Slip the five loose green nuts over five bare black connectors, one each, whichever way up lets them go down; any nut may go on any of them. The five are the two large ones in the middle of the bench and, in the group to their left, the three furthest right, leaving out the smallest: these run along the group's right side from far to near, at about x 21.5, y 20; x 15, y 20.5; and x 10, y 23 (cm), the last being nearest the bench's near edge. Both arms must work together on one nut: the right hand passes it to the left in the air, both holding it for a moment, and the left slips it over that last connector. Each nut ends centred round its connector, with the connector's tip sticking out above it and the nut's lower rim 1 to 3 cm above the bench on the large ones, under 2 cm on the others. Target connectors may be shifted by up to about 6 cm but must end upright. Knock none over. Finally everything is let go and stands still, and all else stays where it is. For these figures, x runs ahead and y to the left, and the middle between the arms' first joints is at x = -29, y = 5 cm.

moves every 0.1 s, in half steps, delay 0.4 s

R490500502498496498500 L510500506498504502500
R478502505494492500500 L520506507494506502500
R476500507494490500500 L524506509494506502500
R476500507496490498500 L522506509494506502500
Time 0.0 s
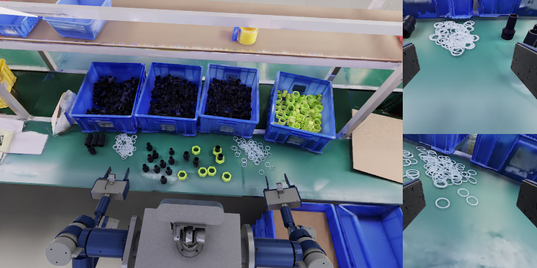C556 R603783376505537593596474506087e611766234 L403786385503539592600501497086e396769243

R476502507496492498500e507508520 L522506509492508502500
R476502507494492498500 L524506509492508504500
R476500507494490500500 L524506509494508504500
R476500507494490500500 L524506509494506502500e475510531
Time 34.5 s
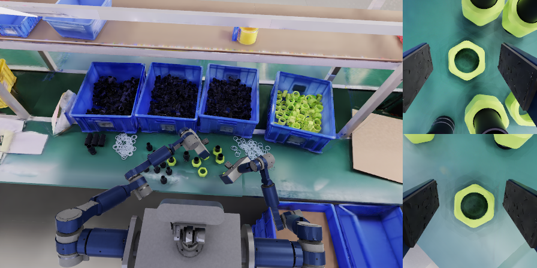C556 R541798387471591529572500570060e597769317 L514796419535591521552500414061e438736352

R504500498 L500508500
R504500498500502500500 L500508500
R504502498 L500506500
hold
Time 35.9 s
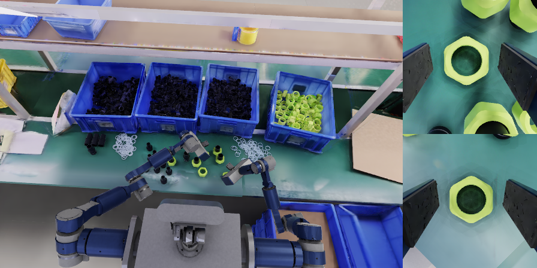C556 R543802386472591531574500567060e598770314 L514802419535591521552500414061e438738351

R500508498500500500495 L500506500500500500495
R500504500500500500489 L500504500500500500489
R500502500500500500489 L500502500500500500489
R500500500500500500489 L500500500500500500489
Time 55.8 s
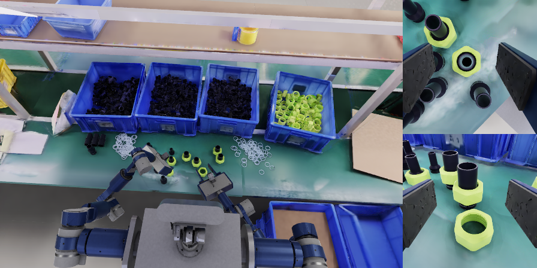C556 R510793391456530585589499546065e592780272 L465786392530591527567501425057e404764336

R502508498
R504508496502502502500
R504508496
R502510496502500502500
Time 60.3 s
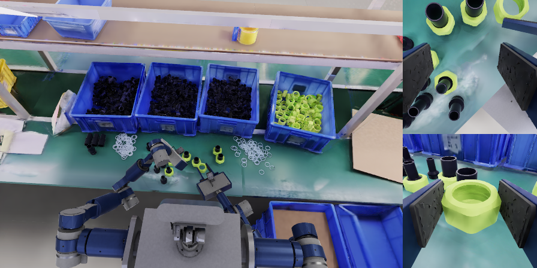C556 R508791393455526586589500546048e589780272 L483774392527593524567500426060e422753346

R478486499500492500500 L508498500
R476490499500492500500 L506498500
R476494499500492500500 L504500500
R478494499502492500500 L504500500
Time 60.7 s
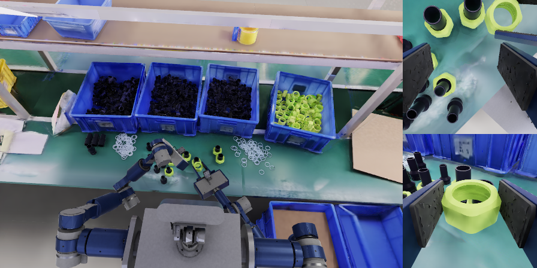C556 R502788393450526582585500552048e591780278 L484774393526593524567500426060e423752346

R480496499500494500500 L504500500
R480496499500494500500
R482496499500494500500 L502500500
R484496499500494500500 L504500500
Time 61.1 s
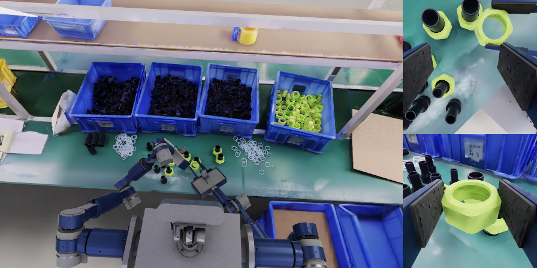C556 R497786393445526580582500557048e592780283 L485774392526594524567500426060e424752346

R486498499
R488498501500496500500 L502500500
R488496501 L502500502
R490496500500496500500 L502500500
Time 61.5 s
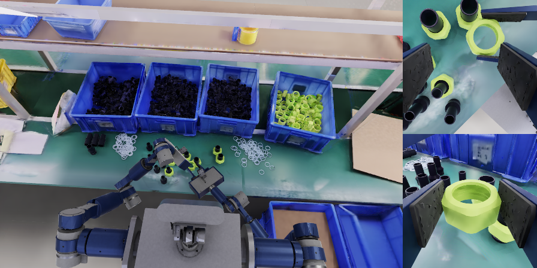C556 R493785393442526577580500560048e592779286 L486774392526594523567500426060e424752346

R494498498
R494498498 L502500500
R492498498500498500500
R492498500500496500500 L502500500
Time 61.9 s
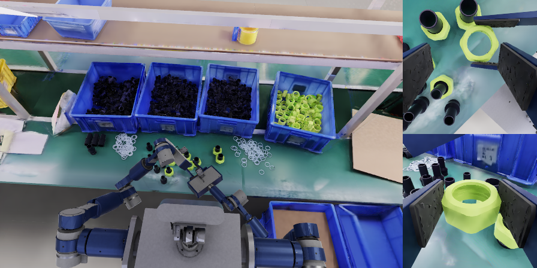C556 R491785393440526575578500562048e593779289 L486774392526594523567500426060e425751346

R492498500 L502500500
R492498498500496500500 L502500500
R490498498 L504500500
R490498500500496500500
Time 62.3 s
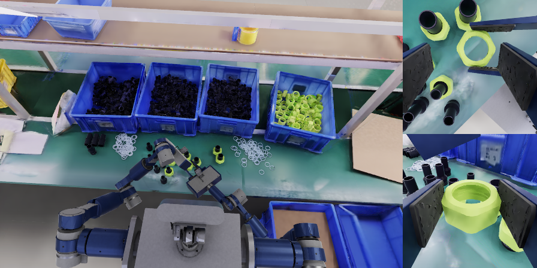C556 R489785393438526574577500564048e593778291 L486774392526594523567500426060e425751346

R490498500 L502500500
R492496500 L502498502
R496498498500498500500 L502500502
hold
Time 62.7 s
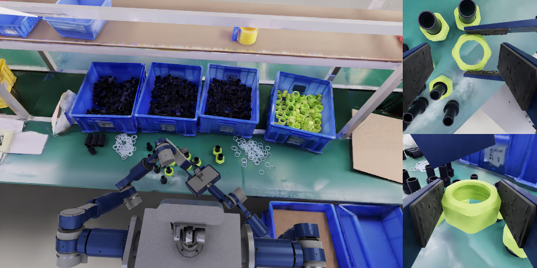C556 R487785392436526573575500566048e593778293 L487774392526594523567500426060e425751346

hold
hold
hold
L502512500
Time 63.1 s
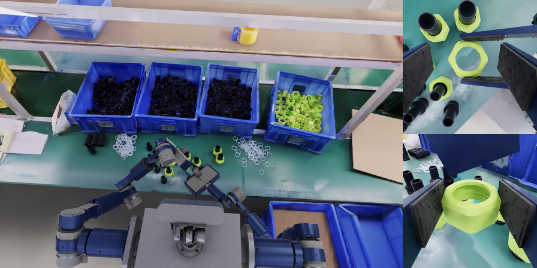C556 R486784392436526572575500567048e593778294 L487774392526594524567500426060e425751346

L506522500500498502500
L504524500
L502524500
L502528500
L502530500
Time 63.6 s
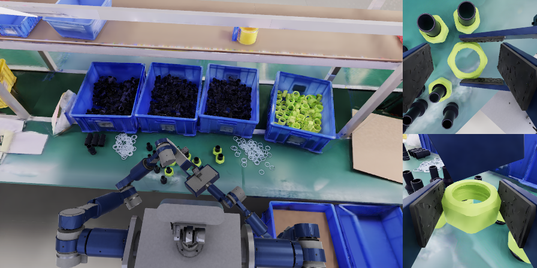C556 R486784392436526572575500567048e594778294 L488776393525594524567501426060e425752346

L500522500
L500522500
L500526500
L500522500
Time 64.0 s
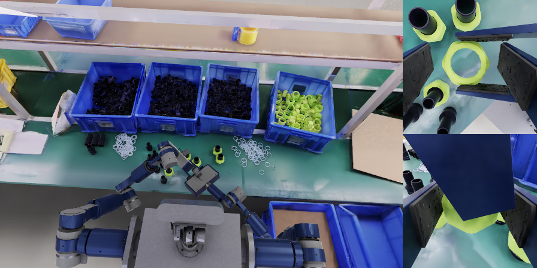C556 R486784392436526572575500567048e594778294 L489781393525594524568501426060e424754344

L498512500498498500495
L500502500500498500495
L500500500500500500489
L500500500500500500489
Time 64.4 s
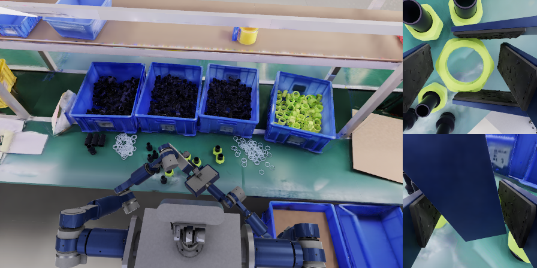C556 R486784392436526572575500567048e594778294 L489786393525594524568501426060e423756343

L500500500500500500489
L500500500500500500489
L500500500500500500489
L500500500500500500495
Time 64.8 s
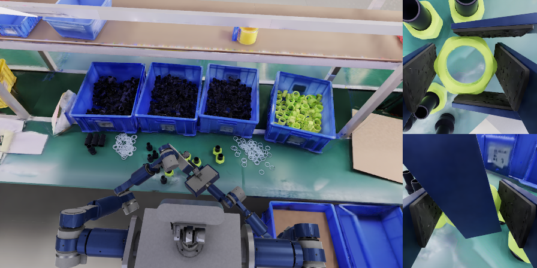C556 R486784392436526572574500567048e594778294 L488786393525594524568501427048e423756342

L500500500500500500495
L500500500500500500495
L500500500500500500505
hold
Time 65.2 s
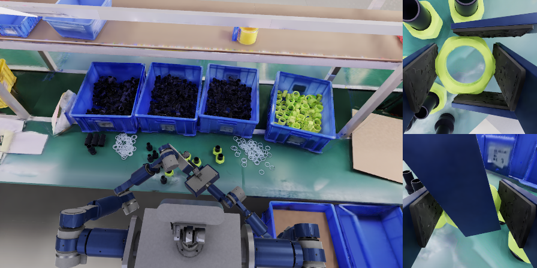C556 R486784392436526572574500567048e594778294 L488786393525594524568501427047e423756342

hold
R500500500500500500517
R502500498500500500517
R504500496500500500507
R504500496
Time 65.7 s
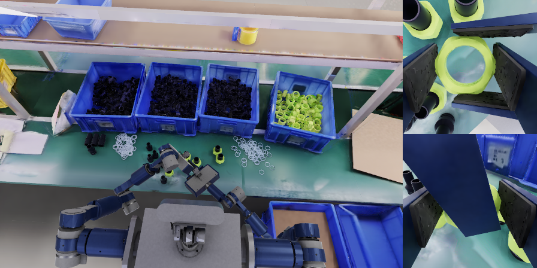C556 R486784392436526572574500567048e594778294 L488786393525594524568501427047e423756342

R510502490
R517502481 Le508506492
R511502487 Le508506492
R511500487
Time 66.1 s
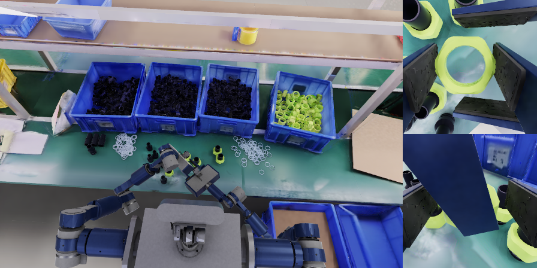C556 R487784392436526572574500567064e595778294 L488786393525594524568501427047e423757342

R517500481
R515502483
R515498485500500500505 L494500498
R517494483500500500505 L490500494
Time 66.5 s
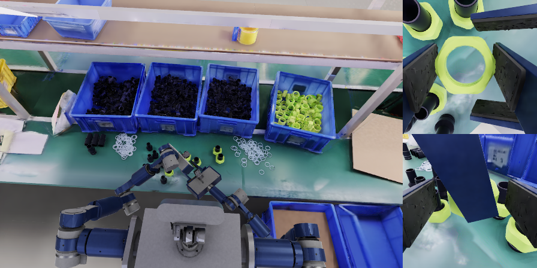C556 R489783389435525572574499567064e597778291 L489786393525594524568501427047e424757342

R519496479 L488500495
R519496479 L486500495
R519494479 L486500495
R513496485 L492500496
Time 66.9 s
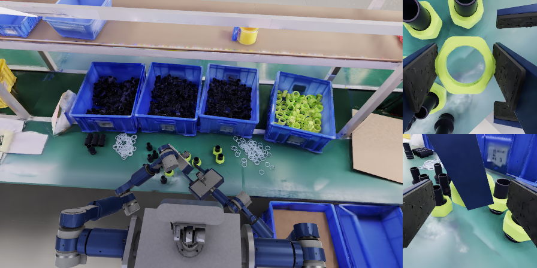C556 R492783385435525572574499567068e600778288 L488786392525594524568500427047e423757341

R511494487500500500512 L486500493
R513490485500500500512 L477500489
R515488483 L473500489
R517490483 L473500489
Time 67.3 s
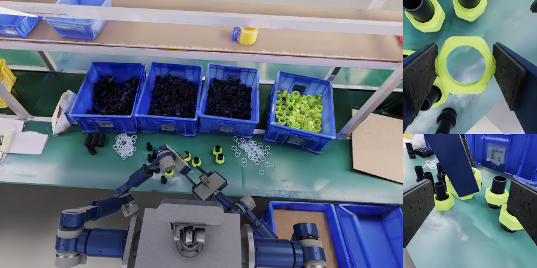C556 R496782381435525572574499567068e604778285 L485786391525594524568501427047e421759341

R515490483 L473500489
R515488483 L473500489
R511492487500500500506 L473500489
R508494492500500500506 L473500489500502500500
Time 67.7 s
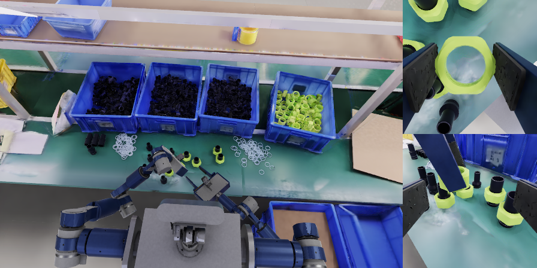C556 R499780378435525572574499567080e606778282 L480786389525594524568501427047e418760339

R506494494 L473502487
R506496494 L473502487
R506496494 L473500489
R506496494 L473498489
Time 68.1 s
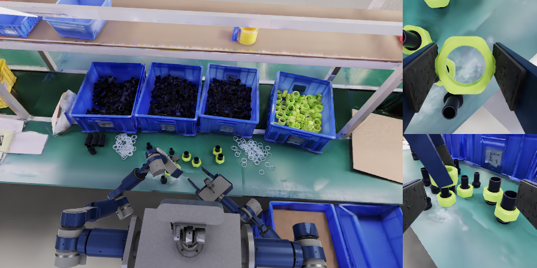C556 R501778376435525572574499567085e609777280 L475786387525594524568501426047e414762338

R506496494 L477500489
R504498498 L480502491
L480502493
L480504493
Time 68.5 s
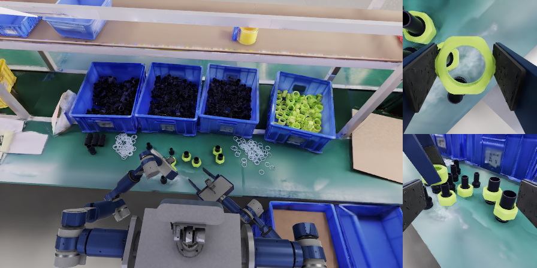C556 R502777374435525572574499567085e609777279 L469786384525594524567501426047e411764336

L482504493
L484502493
L486502493
L488502495
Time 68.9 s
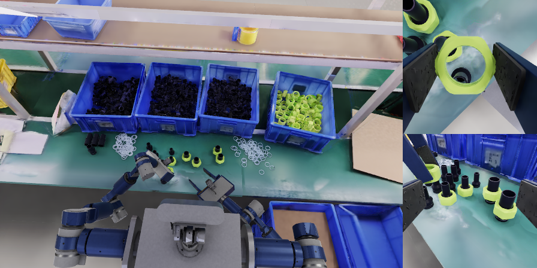C556 R502776374435525572574499567085e610777279 L465786382525594524567501426047e408765335

L488502495
L490502496
L492502496
L492502496
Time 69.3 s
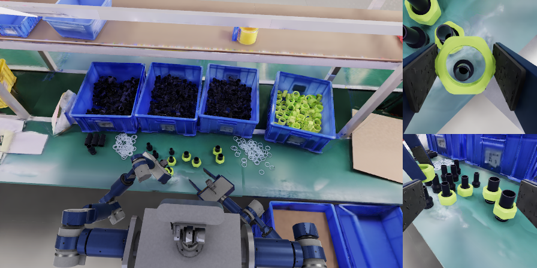C556 R503776374435525572574499567085e610777279 L462786381525594524567501426047e406766333

L494502498
L496504498
L498508498
L498510500
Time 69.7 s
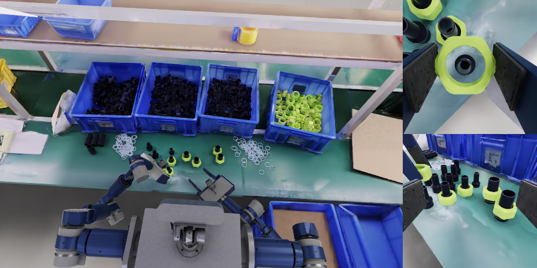C556 R503776374435525572574499567085e610777279 L461787380525594524567501426047e404767333

L498508500
L498508500e506508490
L498510500
L498510498
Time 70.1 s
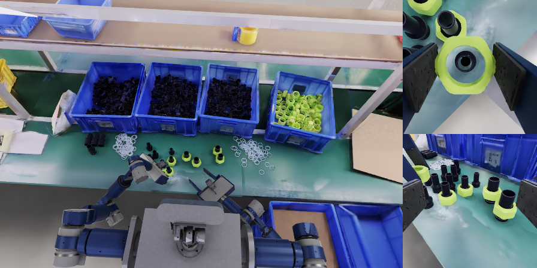C556 R503776374435525572574499567085e610777279 L460788380525594524567500426047e404767331

L498508498
L498506500
hold
hold
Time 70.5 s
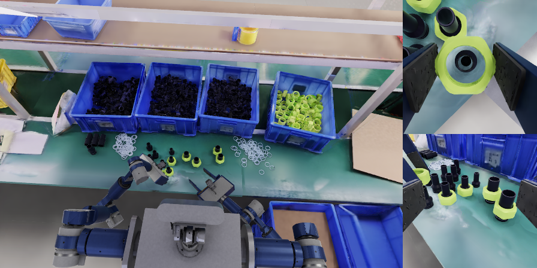C556 R503776374435525572574499567085e610777279 L459790380525594524567500426047e403768330

hold
hold
L500512502
L500524504
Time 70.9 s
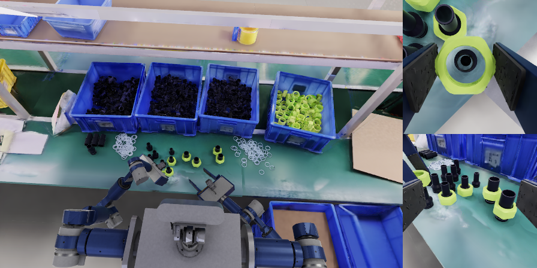C556 R503776374435525572574499567085e610777279 L459790380525594524567501426047e403769329

L500528502
L500528500
L500530498
L498520498
L498520500
L500526500
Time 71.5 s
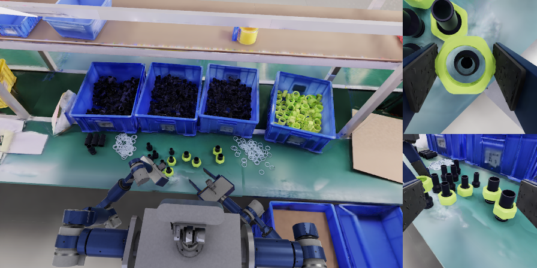C556 R503776374435525572574499567085e610777279 L459796380525594524567500426047e401770327

L500530498
L500520500
L500520500
L500524500
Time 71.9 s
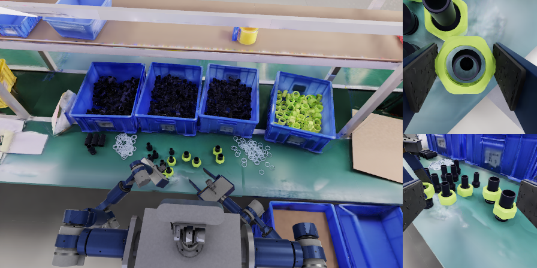C556 R503776374435525572574499567085e610777279 L459801380525594524567500426047e400772324

L498520498
L500508500500502500514
L500504500500502500509
L500500500
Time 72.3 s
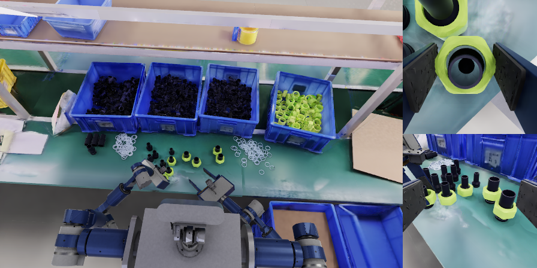C556 R503776374435525572574499567085e610777279 L460805380525594524567500426047e398773322

L500496500
L498484500
L496476498
L496472498
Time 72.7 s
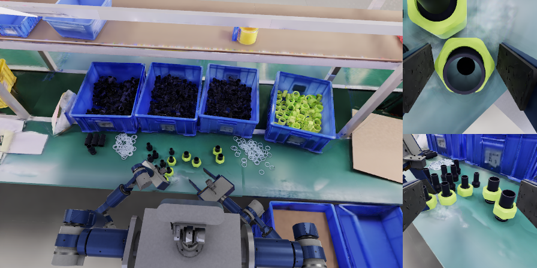C556 R503776374435525572574499567085e610777279 L459807380526594524567500426057e398773321

L498480500
L494480500500500500510
L490476498500500500510
L488474497
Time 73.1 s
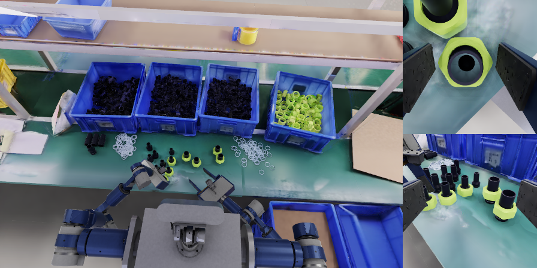C556 R503776374435525572574499567085e610777279 L459803380525594523566501425057e398772322

L488474497
L488474497
L488474499
L490474498
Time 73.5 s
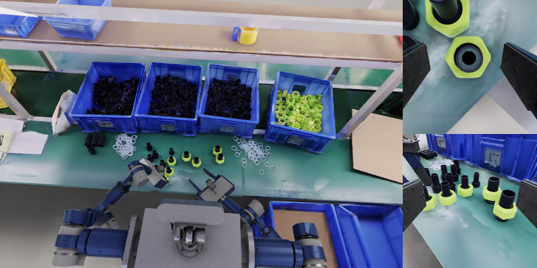C556 R503776374435525572574499567085e610777279 L457798379526594523566500425066e398771325

L492480498
L490482496500498500513
L486480495500498500513
L484478495
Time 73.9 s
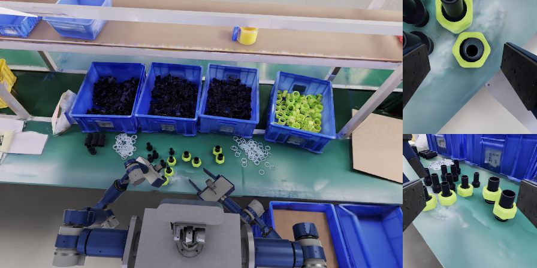C556 R503776374435525572574499567085e610777279 L455793379525594523566501425066e398770327

L482478497
L482478497
L484478497
L484478495
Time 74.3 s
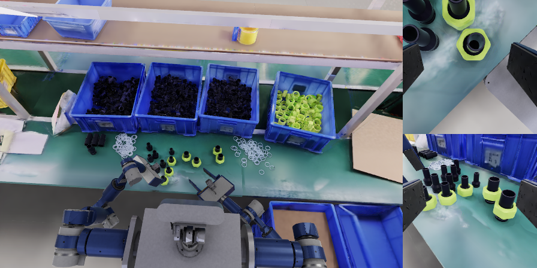C556 R503776374435525572574499567085e610777279 L452788378525594523567500426079e399769328

L486482497
L486484497500500500507
L484480497500500500507
L482478495
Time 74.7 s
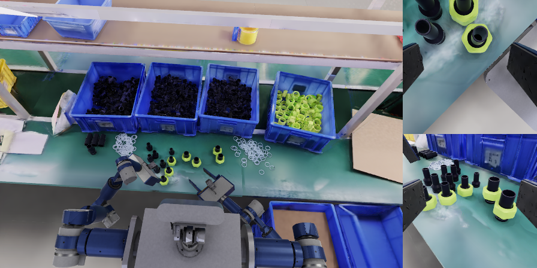C556 R503776374435525572574499567085e610777279 L448784377525594523567500426079e398768330

L486484497
L494494500
hold
hold
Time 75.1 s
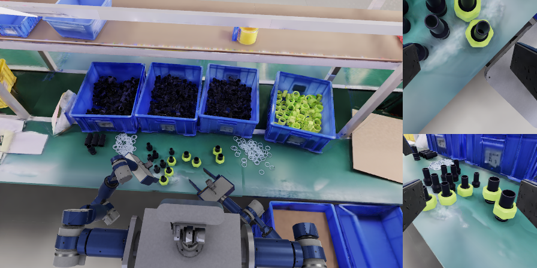C556 R503776374435525572574499567085e610777279 L445780376525594523567501426085e398767332

hold
hold
hold
hold
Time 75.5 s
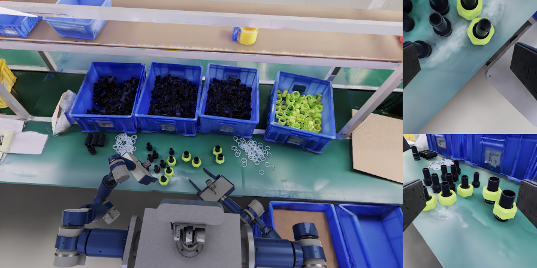C556 R503776374435525572574499567085e610777279 L444779376525594524567501426085e398766332

hold
hold
hold
hold
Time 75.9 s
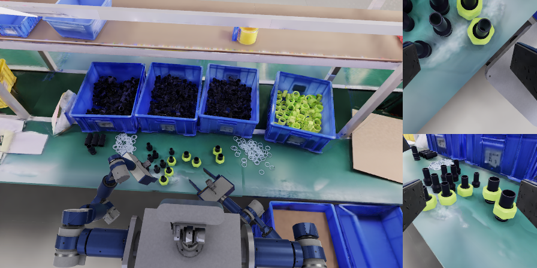C556 R503776374435525572574499567086e610777279 L444779376525594524567501426085e398766332

hold
hold
hold
hold
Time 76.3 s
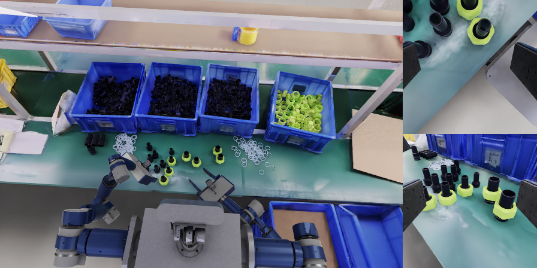C556 R503776374435525572574499567086e610777279 L444779376525594524567501426085e398766332

done
